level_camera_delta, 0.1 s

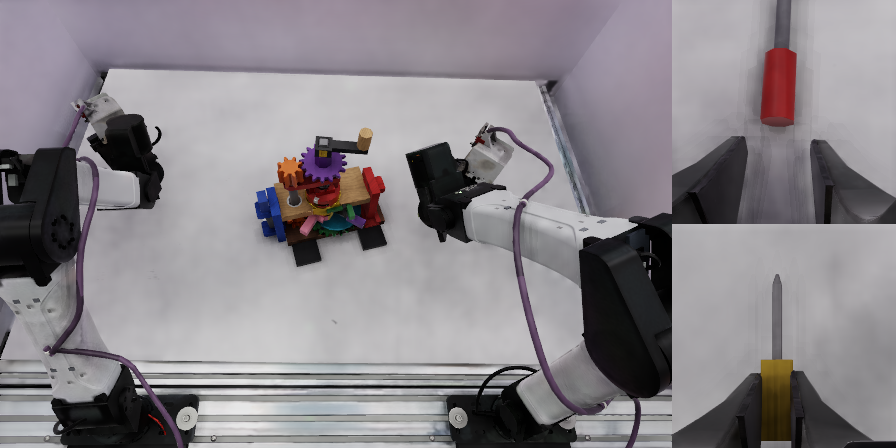R 256 639 389, 52 57 64, 78 -1 -63, 12. L -434 669 509, -65 33 68, 72 0 69, 29. Camera 704, 3 89 46, 100 -3 0

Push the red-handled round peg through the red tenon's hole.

R485481479496495497488 L500500500500500500499
